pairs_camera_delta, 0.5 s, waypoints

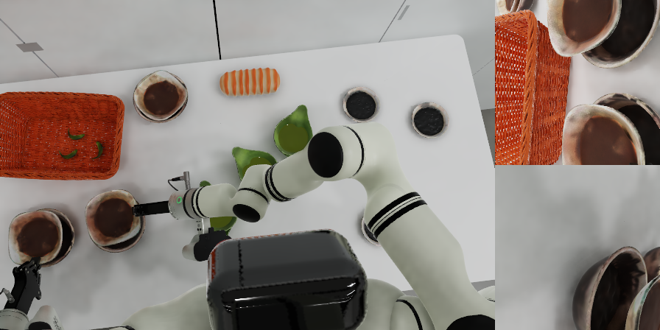R -229 95 942, -75 14 65, -65 4 -76, 4. L -437 204 925, -8 -56 82, 8 82 57, 5. Camera 1032, 0 -21 -98

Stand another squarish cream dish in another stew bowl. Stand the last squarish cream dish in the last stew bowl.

R: position x=-8 y=+8 z=+6 rotation rx=-0.1 ry=+0.0 rz=-0.6 grip=-4 | L: position x=+0 y=-1 z=+4 rotation rx=+0.3 ry=-0.1 rz=-0.2 grip=-5
